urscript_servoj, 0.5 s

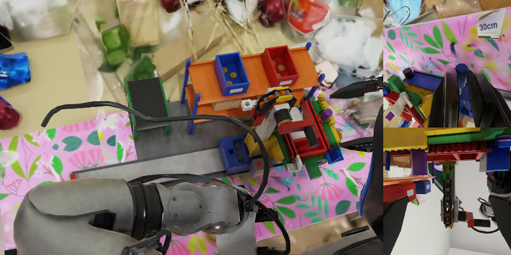R joints -57 -68 114 33 -84 59 -65, 241 -173 138, 24 90 -36, -97 26 0, 80. L joints -72 53 -103 -32 51 0 -35, 157 -6 65, 9 -48 -87, 26 85 -45, 10. Camera 20 194 715, 40 -21 -89, -28 -95 10
servoj([-0.9988, -1.1951, 1.9905, 0.5838, -1.4576, 1.0306, -1.1374]) # right
rq_move(6) # right
servoj([-1.2531, 0.9222, -1.7896, -0.5514, 0.8986, -0.0011, -0.6125]) # left
rq_move(224) # left

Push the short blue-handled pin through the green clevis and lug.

rq_move(4) # right
servoj([-1.1306, 0.9722, -1.7074, -0.4168, 0.8840, 0.0102, -0.1591]) # left
rq_move(255) # left
